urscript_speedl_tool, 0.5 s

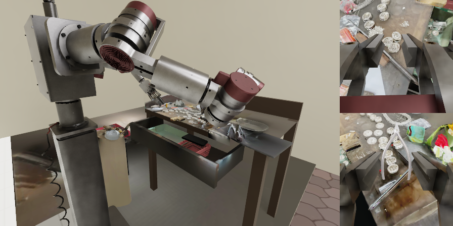R 210 288 919, -12 65 75, 99 0 16, 43. L -62 307 1178, 65 71 -28, -45 5 -89, 26. Camera 517, 0 31 95, 100 1 0

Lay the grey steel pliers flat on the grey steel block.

speedl(in_tool([-0.066, 0.138, -0.015, 0.09, 0.00, -0.10]), a=5) # right
rq_move(163) # right
speedl(in_tool([-0.020, -0.004, 0.038, -0.08, 0.02, 0.09]), a=5) # left
rq_move(170) # left
